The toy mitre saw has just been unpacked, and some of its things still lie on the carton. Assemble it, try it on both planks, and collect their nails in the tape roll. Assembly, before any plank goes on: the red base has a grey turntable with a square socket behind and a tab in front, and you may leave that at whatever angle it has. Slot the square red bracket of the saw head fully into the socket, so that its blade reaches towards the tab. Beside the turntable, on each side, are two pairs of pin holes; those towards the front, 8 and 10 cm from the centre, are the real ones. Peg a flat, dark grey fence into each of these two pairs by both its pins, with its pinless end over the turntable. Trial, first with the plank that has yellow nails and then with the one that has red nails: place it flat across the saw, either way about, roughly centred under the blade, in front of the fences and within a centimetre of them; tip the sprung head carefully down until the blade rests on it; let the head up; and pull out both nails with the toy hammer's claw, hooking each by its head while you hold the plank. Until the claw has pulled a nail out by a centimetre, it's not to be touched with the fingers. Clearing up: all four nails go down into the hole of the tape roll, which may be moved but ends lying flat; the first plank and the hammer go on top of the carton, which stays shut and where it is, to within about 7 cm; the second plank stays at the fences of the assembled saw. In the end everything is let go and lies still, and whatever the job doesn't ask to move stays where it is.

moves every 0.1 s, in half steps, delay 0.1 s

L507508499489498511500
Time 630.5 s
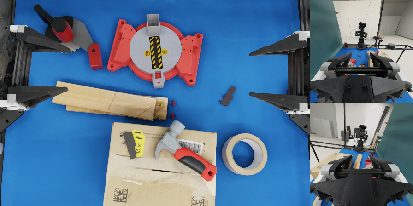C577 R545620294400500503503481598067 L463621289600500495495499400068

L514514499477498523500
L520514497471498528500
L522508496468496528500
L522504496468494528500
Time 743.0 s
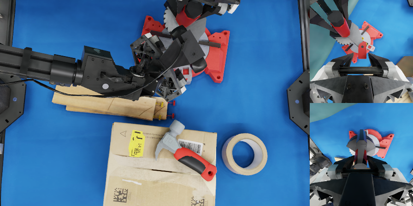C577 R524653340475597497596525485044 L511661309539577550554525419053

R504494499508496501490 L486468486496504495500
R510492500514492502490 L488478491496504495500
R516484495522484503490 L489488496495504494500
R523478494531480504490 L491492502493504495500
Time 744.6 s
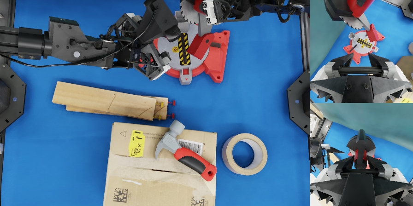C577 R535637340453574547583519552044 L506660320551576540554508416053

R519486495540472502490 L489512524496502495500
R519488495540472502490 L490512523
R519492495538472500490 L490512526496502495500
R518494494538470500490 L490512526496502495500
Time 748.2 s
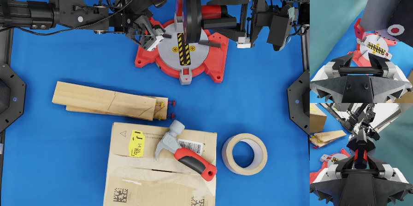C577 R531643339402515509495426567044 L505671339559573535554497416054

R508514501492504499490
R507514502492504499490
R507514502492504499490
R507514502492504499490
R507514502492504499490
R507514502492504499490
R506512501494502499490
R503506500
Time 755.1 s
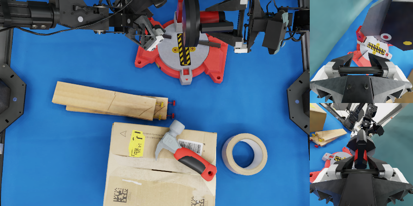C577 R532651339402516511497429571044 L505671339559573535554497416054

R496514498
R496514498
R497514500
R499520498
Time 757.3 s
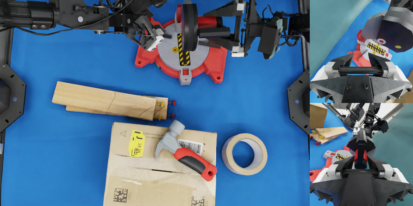C577 R531656339402516511497429571044 L505671339559573535554497416054

hold
hold
R499500498500500500520 L475498481501506507500
R499500498500500500520 L453500463501512514500
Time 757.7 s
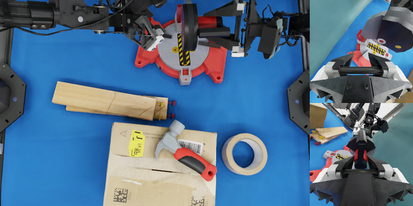C577 R531656339402516511497430571047 L504672339558574534553497416054

R500498500501500502516 L438496450502516516500
L436494444502520516514
R501498504 L431496442500520516514
R501500504 L431498448498520514508
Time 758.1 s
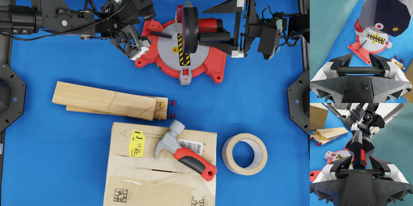C577 R531656338402516511496430571063 L493672331553579529543504410066

R508498504 L431500448497520512500
R512498503 L428504447497522512500
R518498504 L428506447496520511500
R530496502 L428510447495522509500
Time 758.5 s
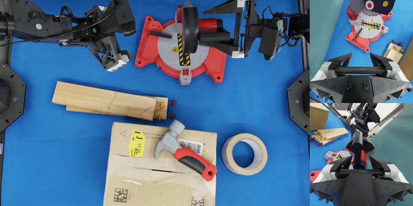C577 R532655338402515509496430571063 L480671323551583522531506405067

R540494502 L428512447495524509500
R542494502 L429514449495522509500
R547496501 L429518449495522507500
R551496500 L428522450495524507500
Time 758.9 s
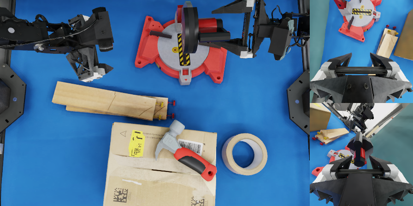C577 R538654337402515510496429571063 L467672315550586513516506401067

R553496499 L428522450494524505500
R550496499 L429528452494522505500
R549498497499506498500 L429530452494522502500
R546500497499506498500 L430534453497520502500
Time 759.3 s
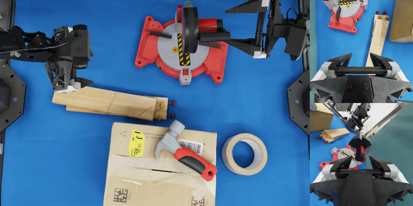C577 R546652336402515511497430571063 L455675306550587503499505400067

R538504493498512497500 L431536455497518502500
R532508492496518495500 L430542453497522502500
R527510492496520495500 L435542457497522502500
R520514487494528492500 L446550466494512512500
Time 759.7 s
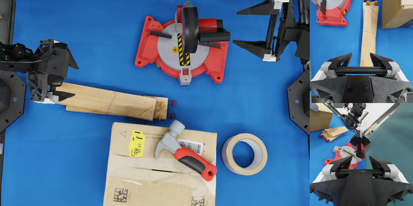C577 R551652335403517518501430571063 L443680300551586497485505401067

R514518479491534489500 L452556474492506519500
R509516475488536484500 L466544483495504517500
R507514477482538481500 L479528489496502511500
R508506481479532476500 L487518493498502507500
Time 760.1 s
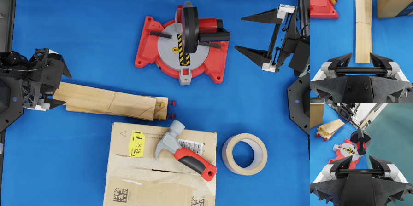C577 R553653332411525537511433573063 L439684298546588494483502401067

R510502480474526470500 L488516494498502507500
R513488490472522468500 L488516494498500507500
R510476490472518468500 L488516494498500507500
R511472491473512465500 L488516494498500507500
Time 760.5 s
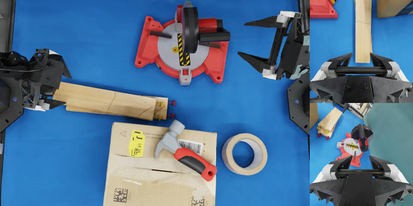C577 R556653328423547543511443581063 L438684298546588494482502402067

R511468491470510465500 L488516494498500507500
R511466491465506469500 L488516494498500507500
R512466493465504472500 L489514493498500507500
R516464500463502476500 L488516494498500507500
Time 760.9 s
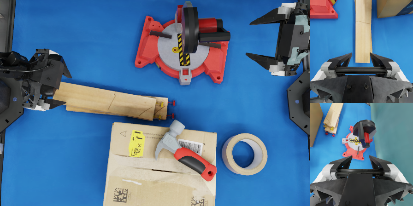C577 R559649326436569535504458591063 L438684298546589494483503402067

R517466505463500478500 L489514493497500505500
R511476507475500487500 L488514494497500505500
R508478507477496490500 L488516494498500507500
R506478508477494490500 L488514494498500507500
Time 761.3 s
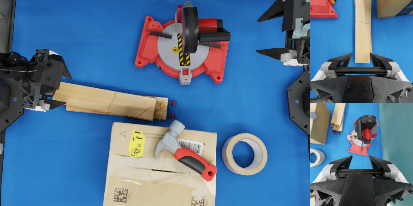C577 R562645325444580521499475597063 L438684297546588494483502402067

R509480511477496490500 L488514494498500507500
R506484511482498494500 L488514494498500507500
R503484510485496497500 L489514493498500507500
R505484509483494495500 L489514493497500505500
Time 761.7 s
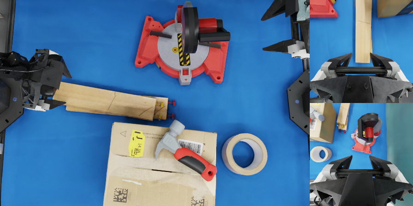C577 R564643325447585510497487599063 L438685298546589494483503402067

R506484511481494495500 L489514493497502505500
R506484511481494495500 L489514496498500507500
R503486510486496496500 L488514497498500507500
R500490510493496498500 L489514496498500507500
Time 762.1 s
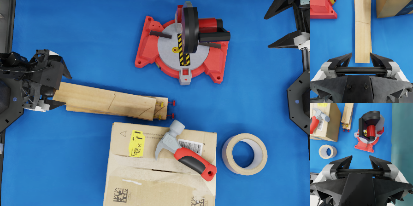C577 R566641326451587499495498600063 L438685297546589494482502402067

R496494508 L489514496498500507500
R496496508 L489514496498500507500
R496496508 L489514496497500505500
R496494508 L489514496497500505500
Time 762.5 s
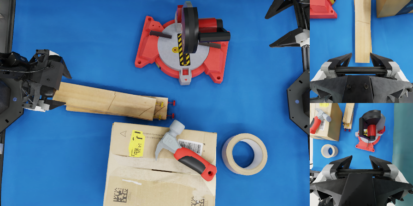C577 R566641326451587498494499600063 L438684297546588494482502402067

R496496508 L489514496498498507500
R496496508 L486514496498498507500
R496496508 L488514494498500507500
R496496508 L488514494498500507500
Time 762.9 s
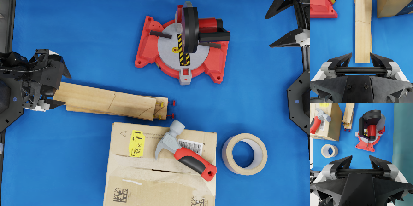C577 R566641325451587498494499600063 L438685297546589494483502402067

R496496508 L489514496498500507500
R498496507 L489514493497500505500
R499496506 L489514493497500505500
L491512495497500505500
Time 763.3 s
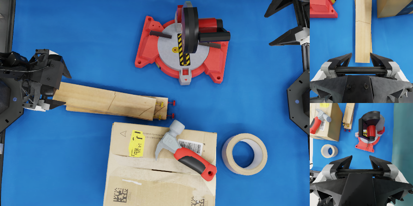C577 R565640326451587497493499600063 L438684297546588494483502401067

L491514495498502507500
L488514494498502507500
L489514496498502507500
L489514496498500507500
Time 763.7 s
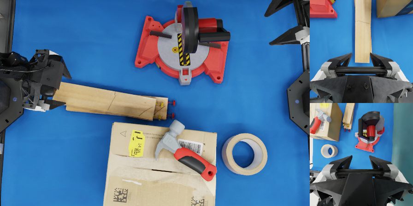C577 R565640327451587497493499600063 L438685297546589493482502402067

L489512496498500507500
L489512496
L492512496
L492512496
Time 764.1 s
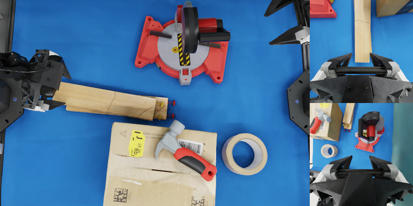C577 R565640327451587497493499600063 L438685297545589493482502402067

L492512496
L489516493497498505500
L488518491496500508500
L487520490496500508500
L485520491497500510500
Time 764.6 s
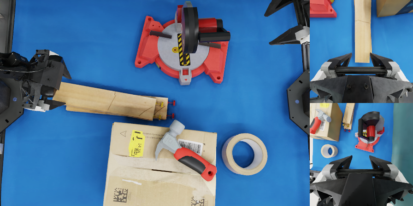C577 R565640327451587497493499600063 L438685297545589493482502402067

L485518491496500508500
L487516493496500508500
L488516497498500507500
L487516500498500507500
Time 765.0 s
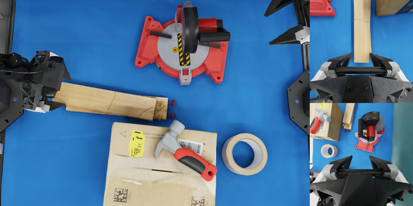C577 R565640327451587497493499600063 L438686297544589493482501402067

L490514500498500507500
L489514499498500507500
L489514499498500507500
L490512497498500507500
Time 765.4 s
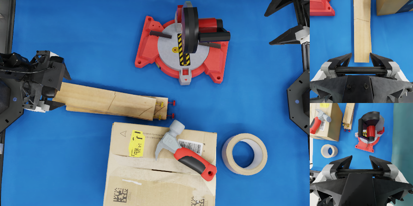C577 R565640327451587497493499600063 L437686297544590493482501402067

L490512497497498505500
L490512497497498505500
L490512497
L490512497
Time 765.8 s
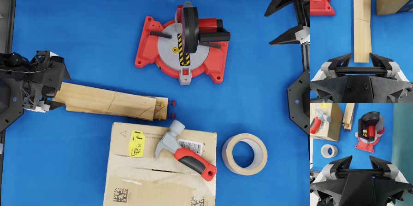C577 R565640327451587497493499600063 L437686297544590493482500402067

L490512497
L490512497
L490512497
L490512497
L490512497
L488518497499500508500
L482526496497500512500
L481528495496500514500
L481530495496500514500
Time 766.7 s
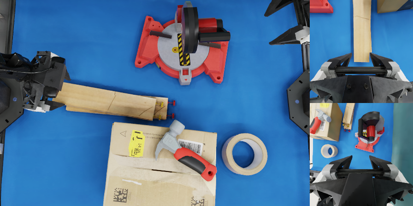C577 R565640327451587497493499600063 L436688297540591492482499402067

L479530496497500515500
L479528496497500515500
L481524495497500512500
L483518495497498510500
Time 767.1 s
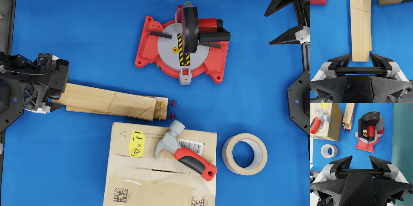C577 R565640327451587497493499600063 L434691296534593491482497402067

L486516496498498507500
L486514496498500507500
L489512496498500507500
L489510496
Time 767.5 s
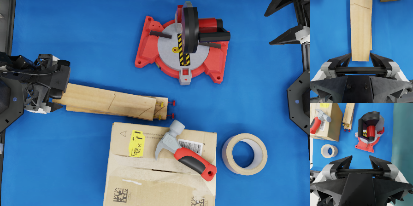C577 R565640327451587497493499600063 L433692296533594491483496402067

L495502497498502501500
L500496497
L499496498
hold
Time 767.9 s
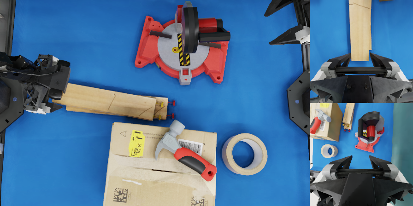C577 R565640327451587497493499600063 L433692296533594490482496402067

hold
hold
hold
L502502499500498500478
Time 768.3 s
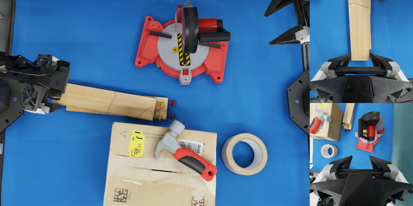C577 R565640327451587497493499600063 L433692296532594490482495402067

L502500499500500500478
L502500499502500499485
L502500499502500499485
L500502497500502500485
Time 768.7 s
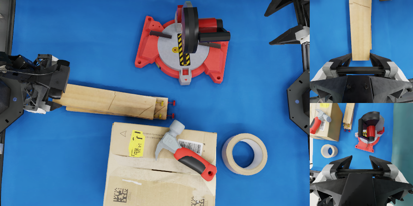C577 R565640327451587497493499600063 L433692296533594490483496401061

L499502498
L500500497
hold
hold
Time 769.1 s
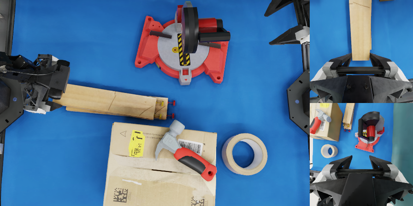C577 R565640327451587497493499600063 L433692296533594490483496402061

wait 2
L500486500
L500472500
L500460500
L504456502
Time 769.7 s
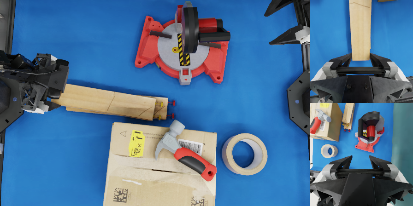C577 R565640327451587497493499600063 L433688296532594489482495402061

L517456509
L534456517500498497490
L554460524
L569466527
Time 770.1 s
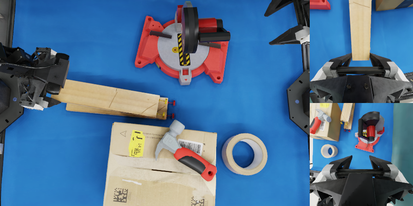C577 R565640327451587497493499600063 L437681298533594490482496402061

L568474525497498500490
L573478522499500498490
L579480519
L582482517500504497490
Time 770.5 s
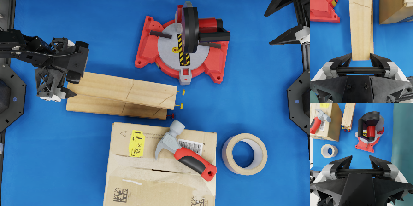C577 R565640327451587497493499600063 L450677302533594489482495402061

L582484514
L584484510502504499490
L585484507
L584486513
